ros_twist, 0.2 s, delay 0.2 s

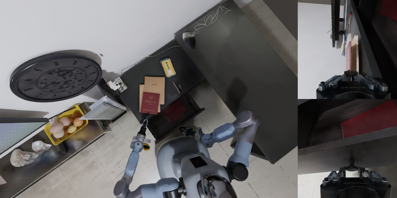R 298 -24 -99, 42 51 -75, 33 -86 -39, 30. L 506 226 36, 84 -54 -10, -10 4 -99, 4. Camera 453 226 1518, 11 -2 -99, -26 -97 -1

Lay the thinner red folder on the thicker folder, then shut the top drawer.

right_twist: {linear: {x: 0.000, y: 0.000, z: 0.000}, angular: {x: 0.00, y: 0.00, z: 0.00}}
right_gripper: {position: 0.000}
left_twist: {linear: {x: 0.000, y: -0.001, z: 0.073}, angular: {x: -0.04, y: -0.16, z: 0.00}}
left_gripper: {position: 0.000}
